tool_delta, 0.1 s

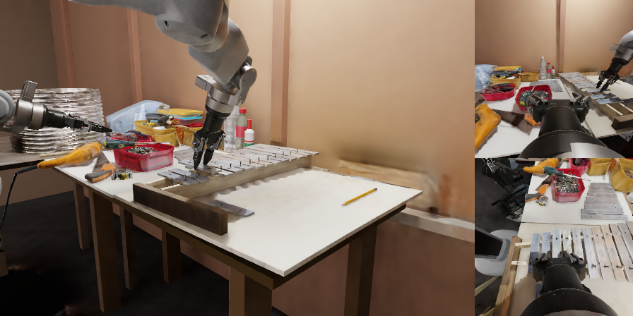R -107 253 995, -32 90 30, 68 0 73, 29. L -400 164 1107, 78 27 57, 59 1 -81, 102. Camera 334, 0 23 97, 100 0 0

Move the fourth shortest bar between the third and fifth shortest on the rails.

R494500511500500500486
